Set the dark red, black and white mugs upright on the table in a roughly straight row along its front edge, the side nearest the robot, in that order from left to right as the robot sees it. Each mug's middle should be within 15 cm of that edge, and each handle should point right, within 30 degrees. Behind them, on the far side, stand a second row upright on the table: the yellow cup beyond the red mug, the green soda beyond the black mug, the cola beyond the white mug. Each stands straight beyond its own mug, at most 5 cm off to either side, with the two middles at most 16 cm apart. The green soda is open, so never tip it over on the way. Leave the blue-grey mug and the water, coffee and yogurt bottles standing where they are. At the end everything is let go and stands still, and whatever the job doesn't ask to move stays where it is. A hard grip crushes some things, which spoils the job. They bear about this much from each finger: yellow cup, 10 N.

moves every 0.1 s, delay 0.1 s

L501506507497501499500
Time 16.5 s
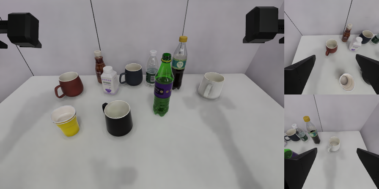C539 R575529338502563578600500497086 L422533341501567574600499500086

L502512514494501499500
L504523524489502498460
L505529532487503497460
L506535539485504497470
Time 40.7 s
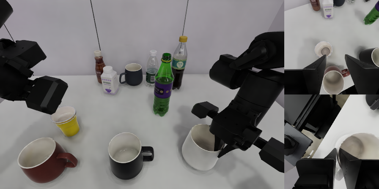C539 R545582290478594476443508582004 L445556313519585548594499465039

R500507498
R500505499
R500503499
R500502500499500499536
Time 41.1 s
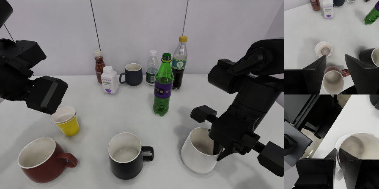C539 R545584290478595476442508581004 L445556313519585548594499465039

R500501499499500499536
R500500500500500500529
R500500500500500500508
hold
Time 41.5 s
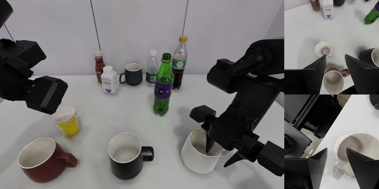C539 R545584290479595476442508581040 L445556313519585548594499465039

hold
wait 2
R501491501500502501500
R501482503500505501500
R500477505500513502500
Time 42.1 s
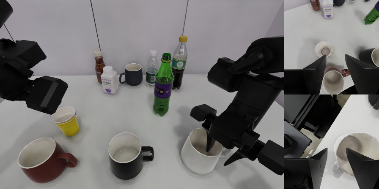C539 R545581291477594476444507582040 L445556313519585548594499465039

R499477506500519503500
R495479513502529505500
R492481519504536505500
R487485528505543508500
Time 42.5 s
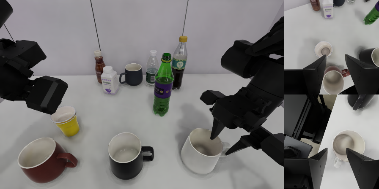C539 R543573295466594489478504597040 L445556313519585548594499465039

R483487534507546510500
R482487535509546517516
R483486533511544522516
R486486534515537529536
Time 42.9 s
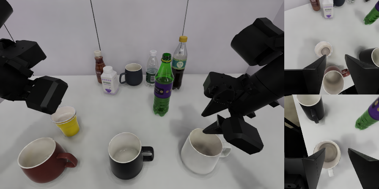C539 R537568309453584527541494591058 L445556313519585548594499465039

R488484535519532532527
R492484533523527534516
R494483528525524534500
R494489523520518527500
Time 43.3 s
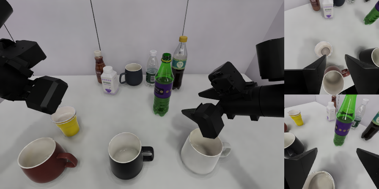C539 R533563322443545569576498565086 L445556313519585548594499465039

R493494520515513519500
R495497511508506509500
R498500503502502503500
hold
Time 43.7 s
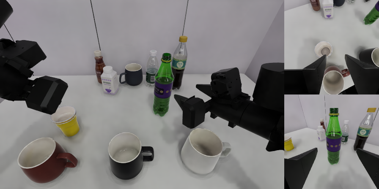C539 R531562328447526581584502555086 L445556313519585548594499465039

hold
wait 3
R493502510
R485505519
R477507529501500500500
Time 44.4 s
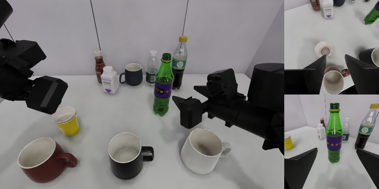C539 R528563331446526580583502555086 L445556313519585548594499465039

R474510535
R474509535
R477508533
R483507525500499500490
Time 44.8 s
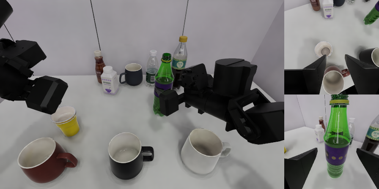C539 R518567345446526580583501555086 L445556313519585548594499465039

R488505518501499500490
R494502509501500500469
R499501503500500500469
R500500500500500500481
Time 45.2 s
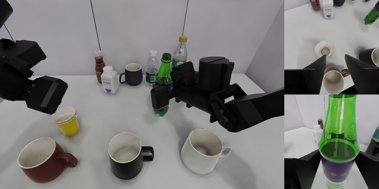C539 R515568349446525580583501556056 L445556313519585548594499465039

R500501500500500500489
R500501499499500500489
R500500500500500500489
R500493500
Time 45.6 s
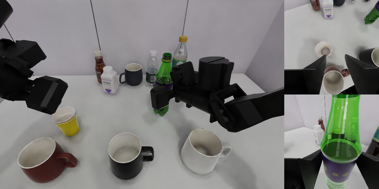C539 R515568349446525580583501556056 L445556313519585548594499465039

R500484500
R500476500
R500470500502500501490
R499479500
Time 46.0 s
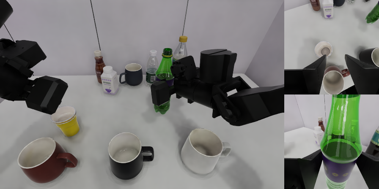C539 R515562349446526580583501556056 L445556313519585548594499465039

R499491500
R500496500
R500496500
R500498501
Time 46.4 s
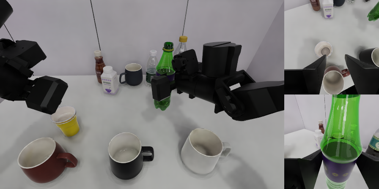C539 R515560349446525580583501556056 L445556313519585548594499465039

hold
hold
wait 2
R493498495
R487497491500499500490
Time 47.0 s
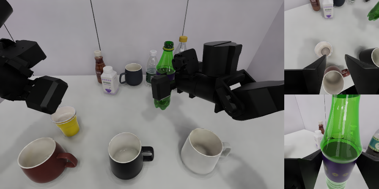C539 R515559349446525580583500556056 L445556313519585548594499465039

R476500483499497501490
R470503478499496501490
R462506471499494501490
R458506469500494500490
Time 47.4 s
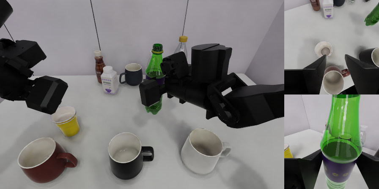C539 R503559341441525577580501560056 L445556313519585548594499465039

R461507472499495500490
R466506476499495501490
R478506484500497501490
R484508489
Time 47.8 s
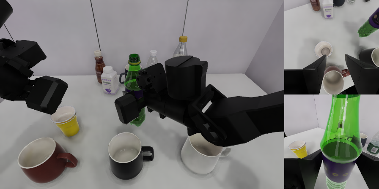C539 R489562331436525572575501566056 L445556313519585548594499465039

R492510494
R496512497499499500490
R498511498
R500510500
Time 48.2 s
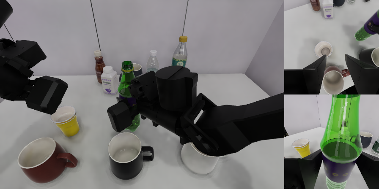C539 R487566329436525572575501566056 L445556313519585548594499465039

R500507500500500499490
R500506499
R500502500499500499531
R500501500499500500531
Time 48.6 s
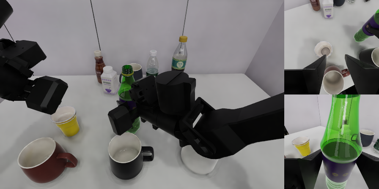C539 R487568329435526572575501567063 L445556313519585548594499465039

R501501500500500500522
R501503500
R500504499
R500503499
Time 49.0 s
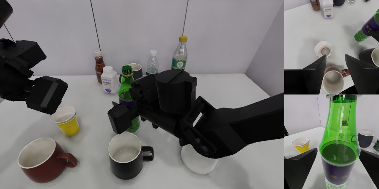C539 R487567329435525572575501567086 L445556313519585548594499465039

R501502500
hold
hold
hold
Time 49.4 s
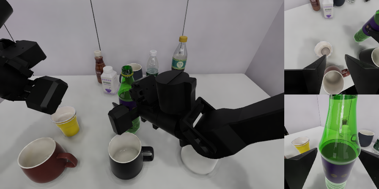C539 R487567329435525572575501567086 L445556313519585548594499465039

hold
R509498491
R518495483
R526496480
R530496482500499500500
R535498490
